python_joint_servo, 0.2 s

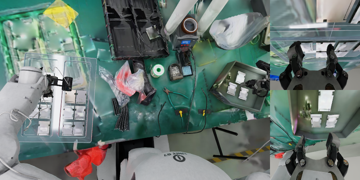R joints -24 -12 24 -73 -3 15 80, 369 -563 142, 0 0 -100, -33 -94 0, 75. L joints -8 -32 49 -70 72 -44 4, 385 498 38, 0 0 -100, -100 7 0, 79. Camera 292 199 970, 8 -15 -99, -2 -99 15
right.servo_j([-0.416, -0.211, 0.413, -1.281, -0.050, 0.265, 1.399])
right.gripper.move(0.075)
left.servo_j([-0.146, -0.552, 0.848, -1.220, 1.251, -0.775, 0.064])
left.gripper.move(0.079)

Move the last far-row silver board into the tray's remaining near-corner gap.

right.gripper.move(0.076)
left.servo_j([-0.106, -0.623, 0.845, -1.082, 1.276, -0.782, 0.163])
left.gripper.move(0.078)
